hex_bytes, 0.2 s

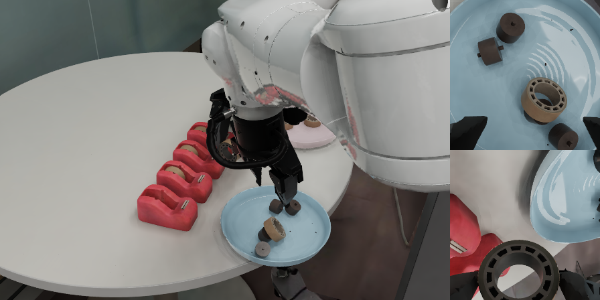R 9 466 680, -25 72 -65, 74 -29 -60, 41. L 70 463 557, 15 98 10, 55 0 -84, 56. Camera 562, 0 57 82, 100 0 0

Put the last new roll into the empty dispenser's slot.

6E077C8958837F3676FFF8008008008008008003BF
